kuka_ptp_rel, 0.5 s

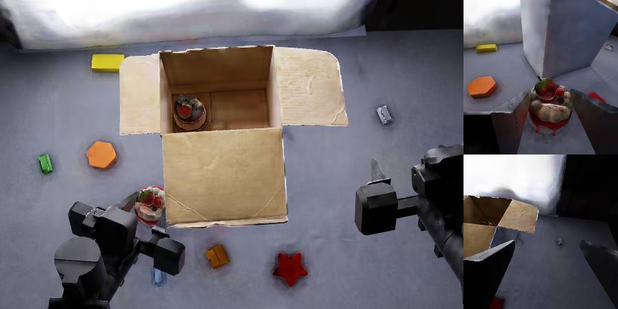R joints 1 86 78 -27 -5 -4, 449 -224 260, 81 11 -57, 13 -99 0, 86. L joints -7 107 42 39 18 4, 453 137 67, 81 -42 -42, -43 -90 7, 48. Camera 279 13 893, 29 -2 -96, -6 -100 0

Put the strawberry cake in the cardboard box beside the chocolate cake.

L: PTP_REL {A1 1.45, A2 -6.19, A3 -2.66, A4 -3.23, A5 0.07, A6 0.11}
L: GRIP(3.9)
